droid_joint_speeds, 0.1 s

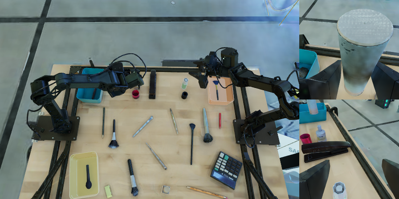R joints -57 80 36 15 -31 -18, 276 -183 170, 37 83 -42, 92 -39 3, 62. L joints 22 97 66 -40 -54 -67, 252 184 166, 82 12 -56, 14 -99 0, 33. Camera -297 22 1046, 41 1 -91, 2 -100 0

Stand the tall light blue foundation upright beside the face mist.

[0.00, 0.00, 0.00, 0.00, 0.00, 0.00, 0.21, 0.00, 0.01, 0.03, -0.03, -0.02, -0.01, 1.00]
